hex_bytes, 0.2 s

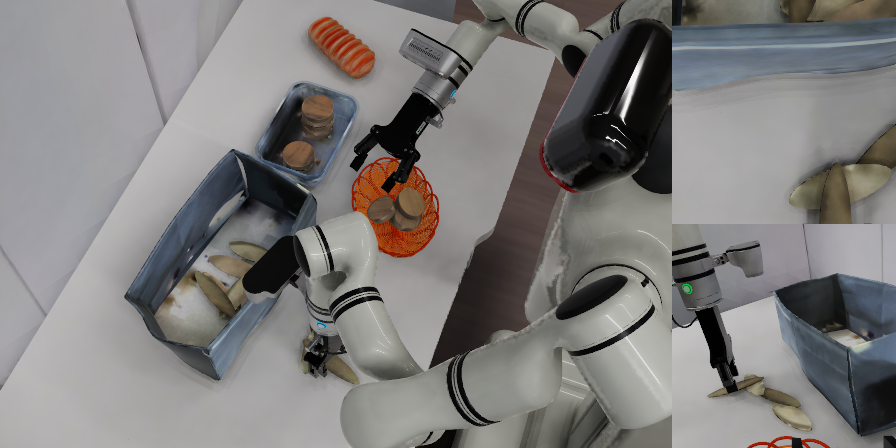R 54 1124 770, -59 43 -69, -68 19 70, 61. L -12 1197 496, 0 100 0, 61 0 79, 40. Camera 1227, 0 86 52, 100 0 0

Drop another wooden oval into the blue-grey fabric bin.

8008008008008008000008077FD897800800800560
